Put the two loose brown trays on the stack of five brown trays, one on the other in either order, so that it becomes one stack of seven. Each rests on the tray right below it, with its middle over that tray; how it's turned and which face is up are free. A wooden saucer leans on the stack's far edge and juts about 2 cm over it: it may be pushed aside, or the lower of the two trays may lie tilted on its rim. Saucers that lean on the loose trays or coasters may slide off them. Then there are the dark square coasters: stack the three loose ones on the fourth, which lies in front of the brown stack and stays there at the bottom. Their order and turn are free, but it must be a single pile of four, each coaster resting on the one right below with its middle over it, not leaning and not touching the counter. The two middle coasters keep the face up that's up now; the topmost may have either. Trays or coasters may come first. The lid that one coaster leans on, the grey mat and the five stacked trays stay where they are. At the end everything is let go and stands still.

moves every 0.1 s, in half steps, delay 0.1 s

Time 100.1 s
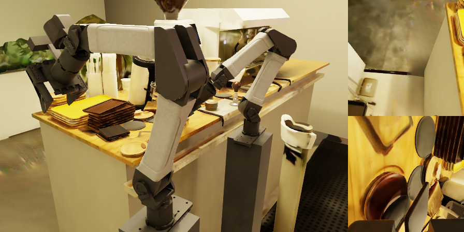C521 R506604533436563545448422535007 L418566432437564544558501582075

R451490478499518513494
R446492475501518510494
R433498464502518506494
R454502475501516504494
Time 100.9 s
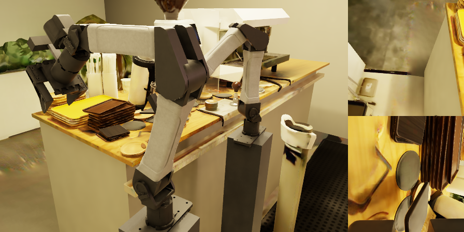C521 R485602522438561549454421541007 L418566432437564544558501582075

R465510476503514497494
R465512476503516497494
R446512468503516495494
R465512476503512497494
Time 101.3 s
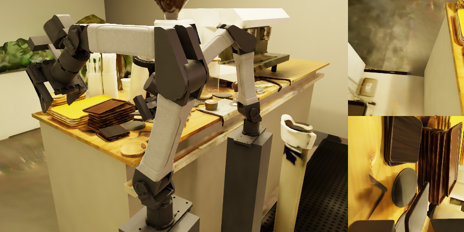C521 R475602516440561551456421543007 L418566432437564544558501582075

R467514476505512495494
R465516476505514495494
R446520467505516495494
R467520476505512495494
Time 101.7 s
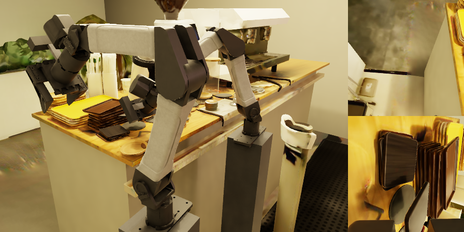C521 R464602511441562552458422546007 L418566432437564544558501582075

R469520477505512495494
R467522477506514492494
R449522470506514492494
R465524478507512494494
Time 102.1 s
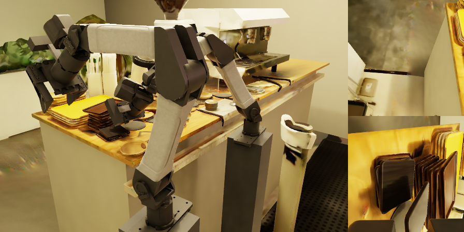C521 R454602505444563554459422548007 L418566432437564544558501582075

R481530484508512492494
R488532493508512490494
R480532493508510492494
R484532494506510492494
